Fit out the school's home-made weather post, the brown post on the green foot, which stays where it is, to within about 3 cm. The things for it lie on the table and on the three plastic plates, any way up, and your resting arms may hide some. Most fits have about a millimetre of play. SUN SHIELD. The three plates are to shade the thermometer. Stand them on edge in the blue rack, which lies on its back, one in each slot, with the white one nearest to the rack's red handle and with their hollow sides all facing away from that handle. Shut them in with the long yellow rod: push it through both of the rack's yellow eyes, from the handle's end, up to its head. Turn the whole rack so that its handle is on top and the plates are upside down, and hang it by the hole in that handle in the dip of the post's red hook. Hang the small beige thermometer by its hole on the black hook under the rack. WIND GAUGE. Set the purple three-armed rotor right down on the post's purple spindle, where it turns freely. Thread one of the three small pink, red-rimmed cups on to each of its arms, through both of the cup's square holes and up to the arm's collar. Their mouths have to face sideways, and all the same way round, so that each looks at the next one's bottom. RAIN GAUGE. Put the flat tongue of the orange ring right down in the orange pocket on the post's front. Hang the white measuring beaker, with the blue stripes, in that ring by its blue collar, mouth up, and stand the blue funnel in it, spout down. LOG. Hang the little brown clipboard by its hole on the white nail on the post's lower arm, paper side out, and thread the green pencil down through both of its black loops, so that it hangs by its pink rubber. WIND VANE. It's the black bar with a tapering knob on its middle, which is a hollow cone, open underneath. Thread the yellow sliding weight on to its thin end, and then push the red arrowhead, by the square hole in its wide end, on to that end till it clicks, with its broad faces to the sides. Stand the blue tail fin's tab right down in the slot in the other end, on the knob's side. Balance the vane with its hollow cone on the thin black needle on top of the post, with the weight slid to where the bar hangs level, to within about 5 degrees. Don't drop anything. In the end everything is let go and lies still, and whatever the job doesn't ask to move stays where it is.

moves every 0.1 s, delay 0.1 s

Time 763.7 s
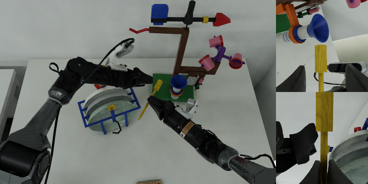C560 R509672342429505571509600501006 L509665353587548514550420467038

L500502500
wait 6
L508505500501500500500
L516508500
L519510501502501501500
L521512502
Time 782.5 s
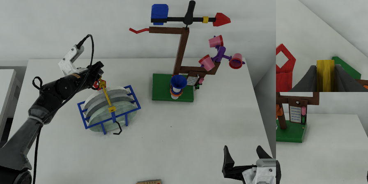C560 R575675302502534594600498498087 L468678372536564568570433526016

hold
hold
hold
hold
L501500497
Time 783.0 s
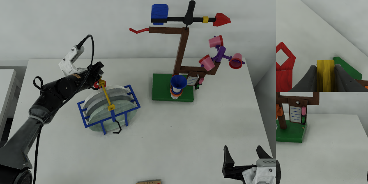C560 R575675302502534594600498498087 L468679372536564568570433527015

L502501495
L503502495
L503501492
L503501490
L503501490
L503501491
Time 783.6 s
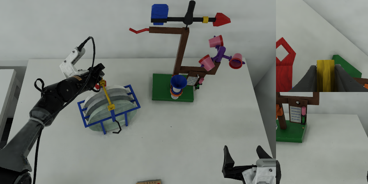C560 R575675302502534594600498498087 L468679370536564568569433526015

L504501490
L503502491
L502501494
L500501496
L500501497
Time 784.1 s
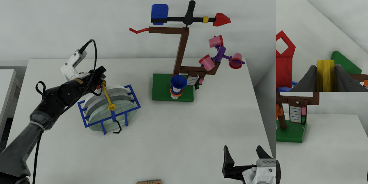C560 R575675302502534594600498498087 L470679368536564568570433526015

L500501497
L500501498
L500501498
hold
hold
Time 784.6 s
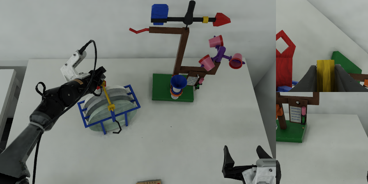C560 R575675302502534594600498498087 L469679367536564568570433526015

hold
hold
L500501499500500500514
L500501499500500500512
L500501500500500500508
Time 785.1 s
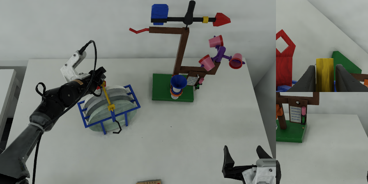C560 R575675302502534594600498498087 L470679367536564568569433526022

L499500502
L498500502
L498499502
L492496496
L488493491499499500500
L489493490
